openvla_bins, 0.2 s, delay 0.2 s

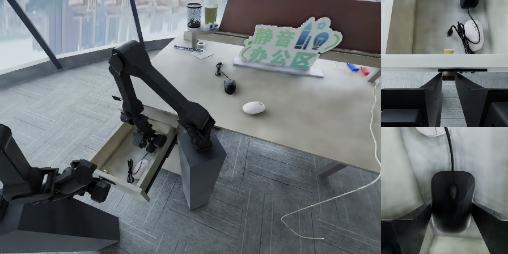R -187 90 794, 19 67 72, -83 -28 48, 54. L -360 215 599, 17 19 97, 93 28 -22, 16. Camera 471, 0 -63 -78

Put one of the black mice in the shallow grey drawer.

128 128 130 128 128 128 116 128 128 128 128 128 128 0
